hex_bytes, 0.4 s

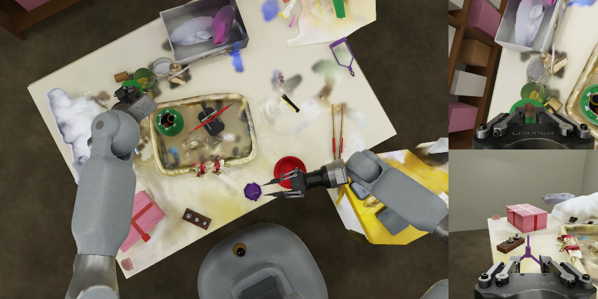R 128 1149 -54, -94 26 -22, -23 0 97, 27. L -244 1025 229, -6 85 52, 58 46 -68, 13. Camera 1263, 0 100 6, 100 0 0

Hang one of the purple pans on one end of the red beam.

7F07F78B48077FA7FEBAB800800800800800800FFF
